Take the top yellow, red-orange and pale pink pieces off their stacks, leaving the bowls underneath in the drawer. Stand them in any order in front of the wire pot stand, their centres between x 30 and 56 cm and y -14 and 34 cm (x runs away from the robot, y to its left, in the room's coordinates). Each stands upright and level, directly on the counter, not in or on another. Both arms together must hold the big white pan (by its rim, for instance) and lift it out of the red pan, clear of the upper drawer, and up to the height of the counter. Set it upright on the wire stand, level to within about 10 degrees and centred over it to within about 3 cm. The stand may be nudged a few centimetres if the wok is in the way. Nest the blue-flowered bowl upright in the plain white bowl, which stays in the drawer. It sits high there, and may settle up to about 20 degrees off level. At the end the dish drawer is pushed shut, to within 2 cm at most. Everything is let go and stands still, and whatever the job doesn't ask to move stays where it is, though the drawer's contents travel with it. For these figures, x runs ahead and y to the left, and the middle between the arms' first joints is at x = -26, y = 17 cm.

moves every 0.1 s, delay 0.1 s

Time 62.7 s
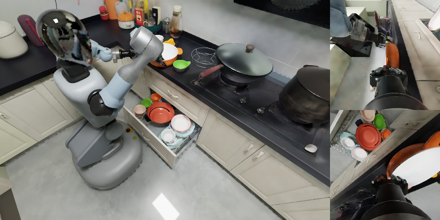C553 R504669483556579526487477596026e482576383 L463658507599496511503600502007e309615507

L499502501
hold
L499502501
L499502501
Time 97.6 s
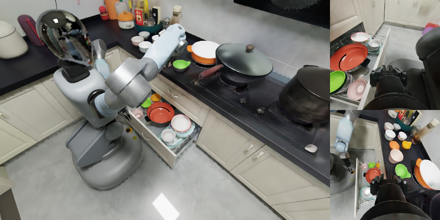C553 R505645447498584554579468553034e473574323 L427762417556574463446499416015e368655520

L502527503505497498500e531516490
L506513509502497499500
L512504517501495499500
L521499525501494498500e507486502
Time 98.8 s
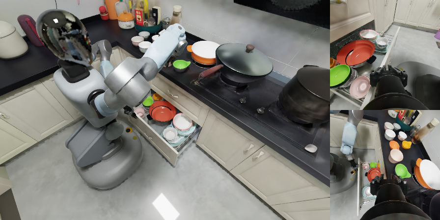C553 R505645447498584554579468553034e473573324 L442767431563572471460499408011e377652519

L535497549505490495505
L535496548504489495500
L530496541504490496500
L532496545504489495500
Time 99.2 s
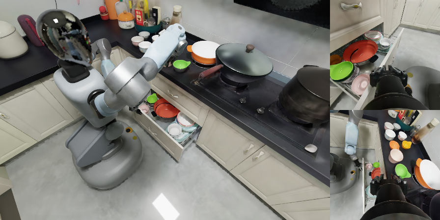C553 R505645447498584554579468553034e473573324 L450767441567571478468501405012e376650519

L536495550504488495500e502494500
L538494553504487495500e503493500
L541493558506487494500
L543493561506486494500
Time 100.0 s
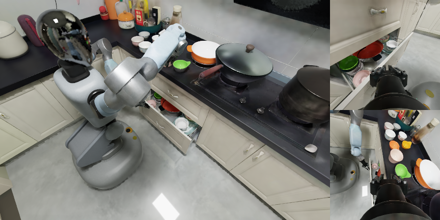C553 R505645447498584554579468553034e473573324 L469766461574567494491501400012e377651519

L536491554504487494500e509497498
L536491554504486495500e511496497
L534491553505487496500
L534490555504487495500
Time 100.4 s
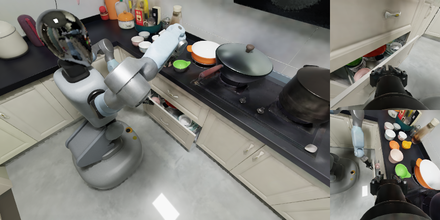C553 R505645447498584554579468553034e473573324 L479766470576565503503501400012e380652518

L535489557504486494500
L534489556504486495500
L531489553504487495500e512496496
L526489549504489495500e513495496
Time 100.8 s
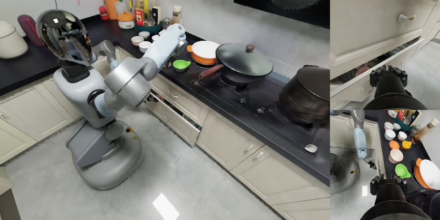C553 R505645447498584554579468553034e473573324 L488765480577562512515500401012e383654516

L521490543505491496500
L516490536504493497500
L514491532503493497500
L514491530503493497500e509494497
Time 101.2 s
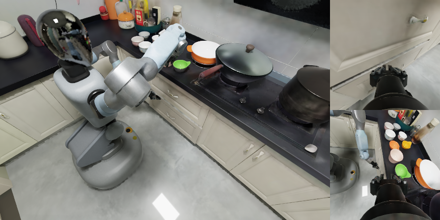C553 R505645447498584554579468553034e473573324 L493765486578561517520501402013e387653515

L514492529503493497500e511493497
L513491528504495498500
L511489528504495497500
L512487530504495497500
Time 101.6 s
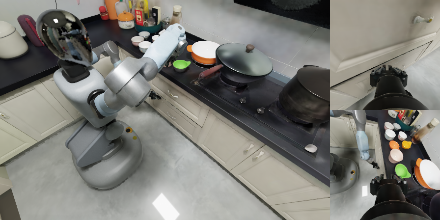C553 R505645447498584554579468553034e473573324 L494766487577561519523501403013e390653514

L513486532503495497500e505490499
L513486533504495497500e506488499
L513484533505496496500
L500500500500500500500
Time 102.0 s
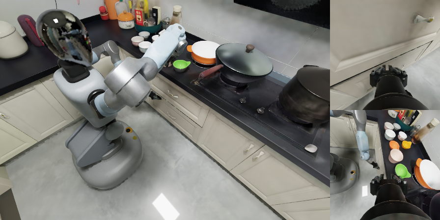C553 R505645447498584554579468553034e473573324 L494766487577561518523500403015e391652514

L500500500
L500501499
hold
hold
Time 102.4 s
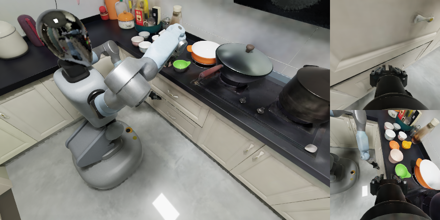C553 R505645447498584554579468553034e473573324 L494767487577561518523500403016e391652514

hold
hold
L489498491501500499540
L477497482501500499540
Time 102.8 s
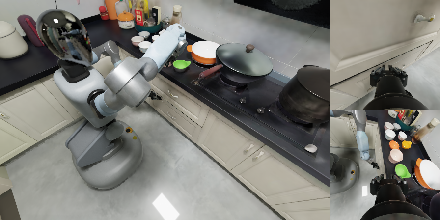C553 R505645447498584554579468553034e473573324 L493766487578560519524501403026e390652514

L468496476499500501534
L469492477499500501515
L476489480499500501505
L485494487
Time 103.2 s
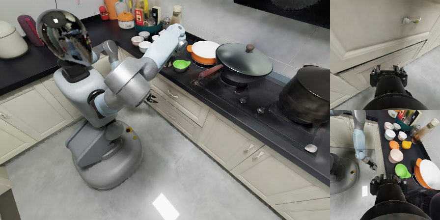C553 R505645447498584554579468553034e473573324 L482763478577561519524500403060e388650515

L485480488
L480466486
L486474487
L494491493e492498503
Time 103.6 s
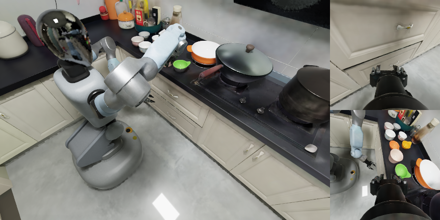C553 R505645447498584554579468553034e473573324 L477754473577561519524500403060e386646516

L497500501e494503502
hold
hold
hold
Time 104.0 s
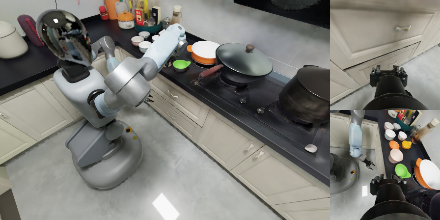C553 R505645447498584554579468553034e473573324 L476754474577561519524500403060e385645517

hold
hold
hold
hold
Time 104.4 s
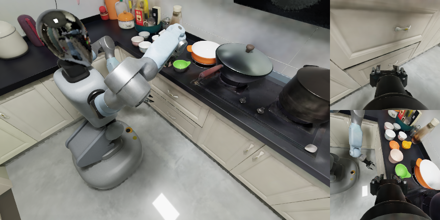C553 R505645447498584554579468553034e473573324 L476754474577561519524500403060e384645517

hold
hold
hold
hold
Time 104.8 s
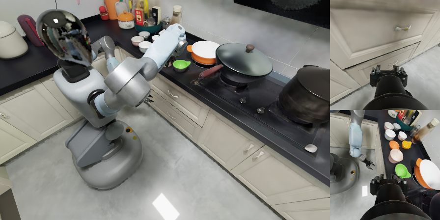C553 R505645447498584554579468553034e473573324 L476754474577561519524500403060e384645517

hold
hold
hold
hold
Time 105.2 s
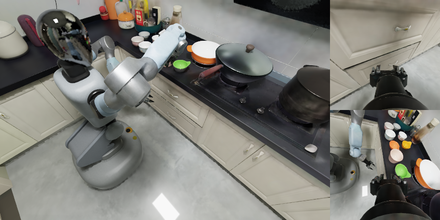C553 R505645447498584554579468553034e473573324 L476754474577561519524500403060e384645517

done
